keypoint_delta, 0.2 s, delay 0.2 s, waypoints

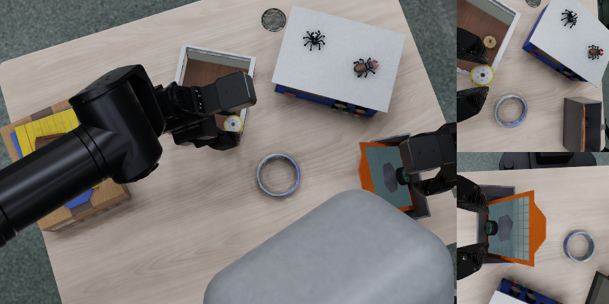R 317 1100 148, -24 97 -5, -20 1 98, 43. L 8 1103 226, 47 88 9, 21 -1 -98, 33. Camera 1233, 0 99 16, 100 0 0

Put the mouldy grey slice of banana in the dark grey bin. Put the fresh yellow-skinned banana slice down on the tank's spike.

R500500500502501497501501505 L498499530497502507502501494
